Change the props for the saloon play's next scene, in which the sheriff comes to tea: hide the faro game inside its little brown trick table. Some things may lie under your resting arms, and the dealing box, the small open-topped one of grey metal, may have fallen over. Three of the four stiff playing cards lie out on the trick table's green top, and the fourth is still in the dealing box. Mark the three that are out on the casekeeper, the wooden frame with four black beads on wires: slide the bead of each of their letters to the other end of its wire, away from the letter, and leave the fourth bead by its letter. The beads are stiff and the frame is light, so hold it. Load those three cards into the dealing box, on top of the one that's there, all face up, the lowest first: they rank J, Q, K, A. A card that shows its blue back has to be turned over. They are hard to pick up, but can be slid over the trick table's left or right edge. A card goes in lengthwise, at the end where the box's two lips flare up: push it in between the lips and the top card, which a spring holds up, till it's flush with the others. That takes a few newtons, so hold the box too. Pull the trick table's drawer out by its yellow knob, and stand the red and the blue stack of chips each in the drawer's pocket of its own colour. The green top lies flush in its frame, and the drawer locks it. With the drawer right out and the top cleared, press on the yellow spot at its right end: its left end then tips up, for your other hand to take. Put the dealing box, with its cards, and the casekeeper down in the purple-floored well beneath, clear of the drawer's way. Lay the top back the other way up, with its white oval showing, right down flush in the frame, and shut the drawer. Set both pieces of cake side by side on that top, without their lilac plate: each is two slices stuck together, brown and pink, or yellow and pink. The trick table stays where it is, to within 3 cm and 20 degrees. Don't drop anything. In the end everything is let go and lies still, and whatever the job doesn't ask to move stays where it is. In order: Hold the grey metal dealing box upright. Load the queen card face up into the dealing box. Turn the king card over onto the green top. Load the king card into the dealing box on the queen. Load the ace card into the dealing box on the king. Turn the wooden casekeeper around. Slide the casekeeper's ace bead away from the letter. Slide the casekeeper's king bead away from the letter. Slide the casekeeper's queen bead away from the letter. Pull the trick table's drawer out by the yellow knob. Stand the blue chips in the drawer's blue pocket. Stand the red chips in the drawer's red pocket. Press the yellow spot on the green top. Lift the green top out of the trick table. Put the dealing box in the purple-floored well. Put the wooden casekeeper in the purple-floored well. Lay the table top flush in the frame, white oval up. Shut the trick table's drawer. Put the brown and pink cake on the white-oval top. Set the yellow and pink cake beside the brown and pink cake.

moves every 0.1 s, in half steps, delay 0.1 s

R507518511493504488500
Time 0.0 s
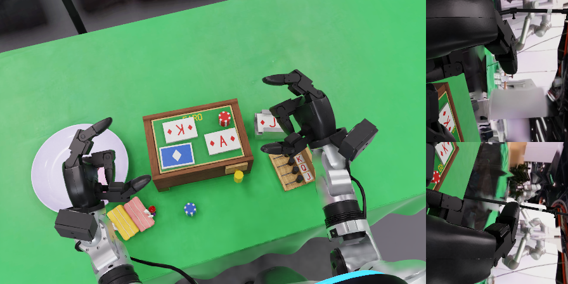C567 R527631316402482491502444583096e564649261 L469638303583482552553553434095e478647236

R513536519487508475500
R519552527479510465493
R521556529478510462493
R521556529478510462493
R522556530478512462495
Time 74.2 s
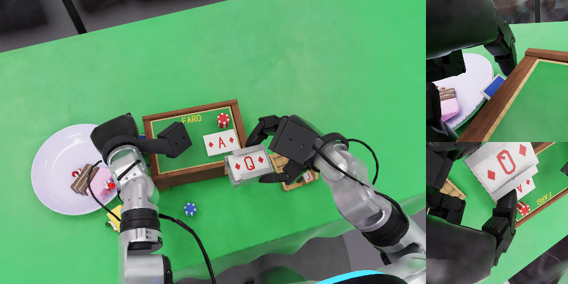C567 R525647302433571480470499595053e581642264 L466677320503600505525504403089e480637255

L502506507
L501500504
L501496504
L500494506
L500494506
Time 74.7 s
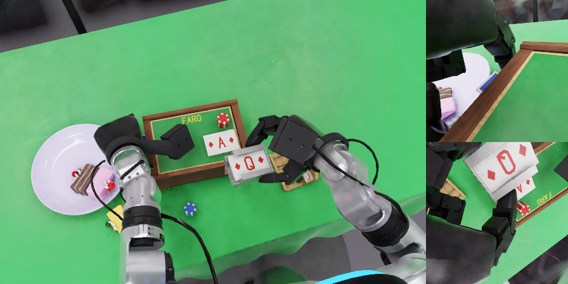C567 R525647302433571480470499595053e581642264 L466678321501600505524504403089e481636256

L501494504
hold
hold
hold
hold
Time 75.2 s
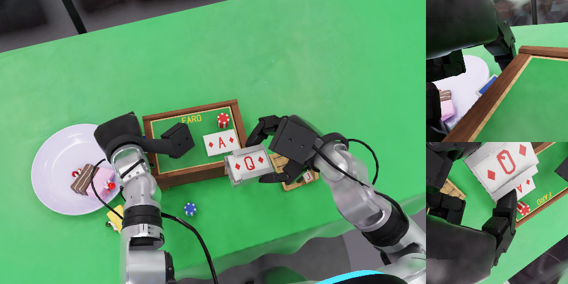C567 R525647302433571480470499595053e581642264 L466677322501600506523505403089e481636256

hold
L498508501
L496516501502500499500
L496520501
L498520499503498497500
L500516500
L502516501
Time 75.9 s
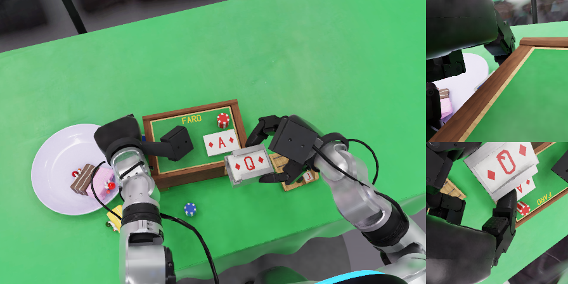C567 R525647302433571480470499595053e581642264 L465680322499600507523507403089e481635257

L502514501
L501516498
L501512498
L502508499
L503506497
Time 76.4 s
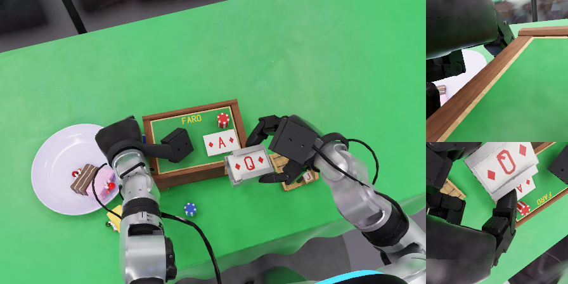C567 R525647302433571480470499595053e581642264 L465682322499600507523507403089e481632260

L501504496
L500502500504494493496
L500500500505488489500
L499502498506484487493
L498498499508482486495
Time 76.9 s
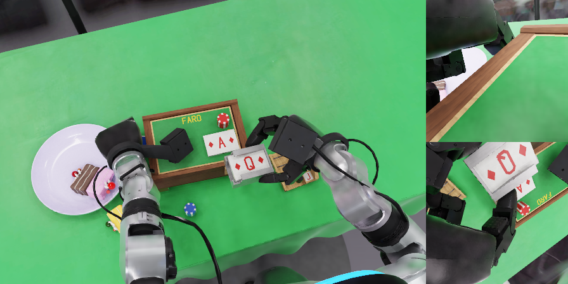C567 R525647302433571480470499595053e581642264 L465683322503600509526508404089e481632260

L498498499507482485490
L498500499507482485492
L498502499506482487488
L496502499506482487491
L497504497506482487490
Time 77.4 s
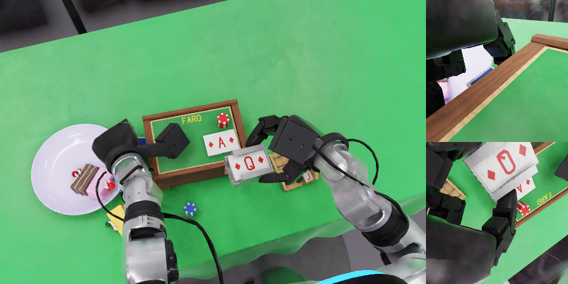C567 R525647302433571480470499595053e581642264 L465683322510598515539510408077e482633259

L496502499505484489493
L498500499505486491491
L497502497505488491494
L498500499504492495500
hold
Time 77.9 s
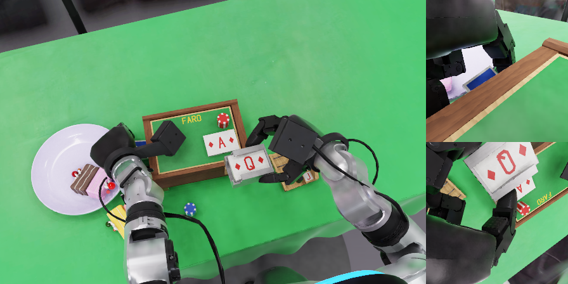C567 R525647302433571480470499595053e581642264 L465683321515597520548510413066e483634259

hold
hold
hold
L498500499499506504500
L494498498496512507500
